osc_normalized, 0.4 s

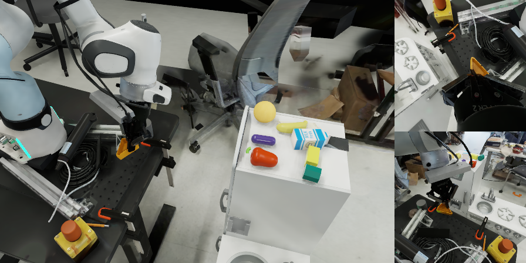R 292 44 92, -13 -30 -95, -90 45 -2, 2. Camera 665 -429 744, -24 66 -72, 94 34 0

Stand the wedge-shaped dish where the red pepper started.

[-0.002, -0.005, -0.012, 0.000, 0.000, 0.000, 1.00]
